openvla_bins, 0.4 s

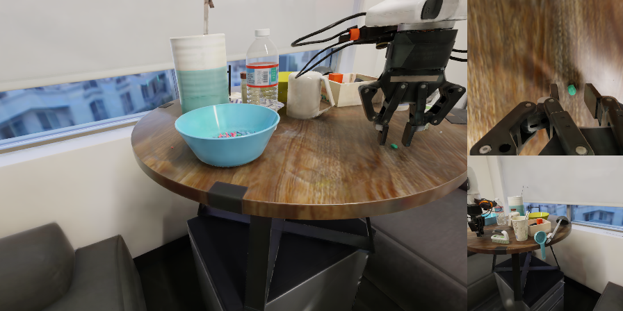R 275 -30 392, 7 89 46, 96 7 -28, 30. Camera 193, -6 -88 -47

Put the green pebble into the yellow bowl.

128 130 129 128 128 128 90
